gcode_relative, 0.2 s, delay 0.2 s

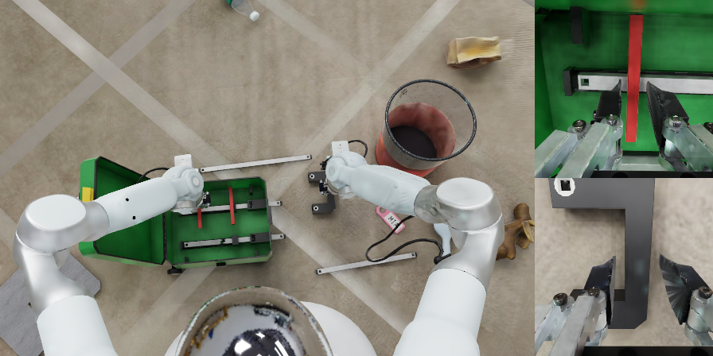R 482 -240 22, 11 0 -99, -1 -100 0, 34. L 469 154 47, 7 0 -100, 0 -100 0, 20. Camera 99 -10 1425, 30 -3 -95, -10 -99 0

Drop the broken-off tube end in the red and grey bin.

T1 G91 G1 X-1.9 Y0.6 Z15.6 A0.0 B0.1 C0.0 S36.1
T2 G91 G1 X-1.4 Y-0.2 Z14.6 A0.0 B0.0 C0.0 S20.1
